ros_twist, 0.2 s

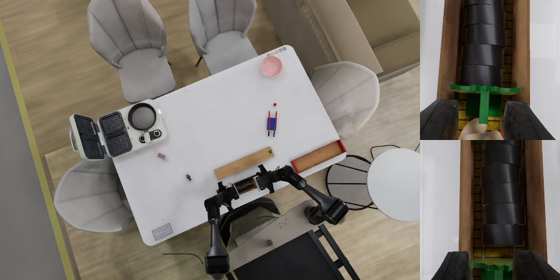R 273 -79 96, -1 51 -86, 100 -3 -3, 25. L 290 76 93, -3 -50 -87, -100 6 0, 25. Camera 401 135 1497, 13 -5 -99, -42 -91 -1

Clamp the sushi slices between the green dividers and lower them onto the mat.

right_twist: {linear: {x: -0.002, y: -0.014, z: 0.004}, angular: {x: -0.03, y: 0.01, z: 0.00}}
right_gripper: {position: 0.026}
left_twist: {linear: {x: -0.001, y: 0.000, z: 0.002}, angular: {x: 0.00, y: 0.00, z: 0.00}}
left_gripper: {position: 0.026}
